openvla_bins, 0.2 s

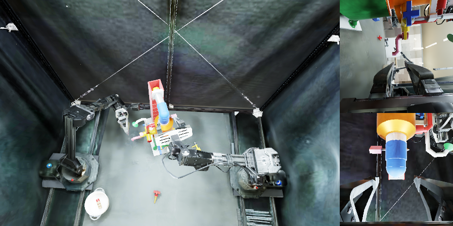R -11 34 904, -28 -55 79, -95 25 -17, 61. L -229 104 1124, 42 83 -36, 1 -41 -91, 30. Camera 1226, 4 -44 -90

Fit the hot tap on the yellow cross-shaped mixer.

128 128 128 128 128 128 255 112 140 123 141 140 138 120
